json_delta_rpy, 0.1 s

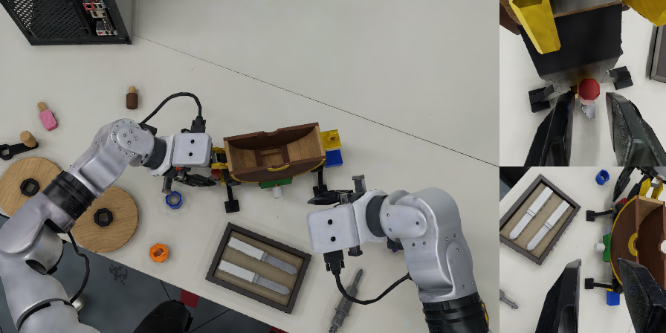R 296 -60 202, -4 62 -78, 78 51 36, 26. L 332 122 55, 19 -69 -70, -96 -27 1, 24. Camera 105 -38 942, 28 11 -95, 37 -93 0

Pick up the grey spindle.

{"right": {"grip": 0.32}, "left": {"position": {"x": -0.4, "y": 1.0, "z": 0.5}, "grip": 0.30}}
